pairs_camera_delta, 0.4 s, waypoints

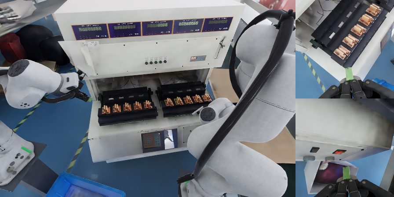R 420 203 980, 40 38 83, 75 -66 -6, 0. L -309 3 780, 31 30 90, 82 40 -42, 0. Camera 772, 0 -72 -70

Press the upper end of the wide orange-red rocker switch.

R: position x=+1 y=+4 z=+11 rotation rx=+1.0 ry=-0.1 rz=-0.7 grip=+1 | L: position x=+14 y=+8 z=+2 rotation rx=+0.3 ry=+0.2 rz=+0.0
